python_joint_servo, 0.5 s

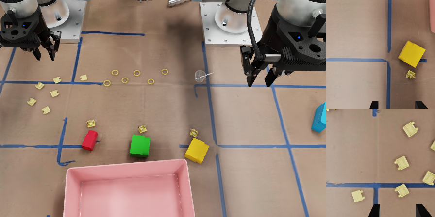R joints 83 -110 132 -113 -90 -8, 333 -284 172, 0 0 -100, 1 -100 0, 36. L joints -88 -93 -88 -85 90 1, 537 258 346, 6 -1 -100, 1 -100 1, 36. Camera 866 16 804, -49 6 -87, 2 100 6
right.servo_j([1.445, -1.928, 2.309, -1.967, -1.573, -0.133])
right.gripper.move(0.036)
left.servo_j([-1.537, -1.625, -1.531, -1.491, 1.563, 0.021])
left.gripper.move(0.036)

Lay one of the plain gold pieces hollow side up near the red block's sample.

right.servo_j([1.391, -1.889, 2.357, -2.050, -1.574, -0.396])
